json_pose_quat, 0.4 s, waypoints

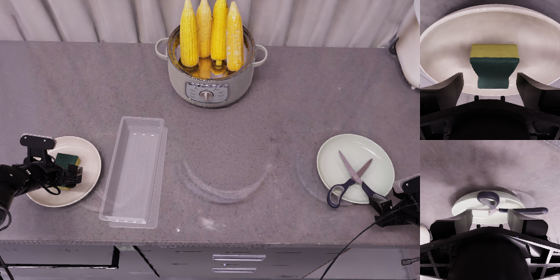R 303 -427 72, 62 25 -75, -37 93 1, 60. L 388 360 39, 55 -11 -83, 18 98 -2, 82. Camera 16 -8 856, 49 -1 -87, 0 -100 1
{"right": {"position": [0.303, -0.427, 0.072], "rotation": [0.349, -0.175, 0.918, 0.071], "gripper": 0.060}, "left": {"position": [0.388, 0.360, 0.039], "rotation": [0.290, 0.082, 0.953, -0.035], "gripper": 0.082}}

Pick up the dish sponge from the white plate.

{"right": {"position": [0.302, -0.427, 0.055], "rotation": [0.342, -0.173, 0.921, 0.075], "gripper": 0.059}, "left": {"position": [0.386, 0.361, 0.016], "rotation": [0.281, 0.083, 0.956, -0.032], "gripper": 0.081}}
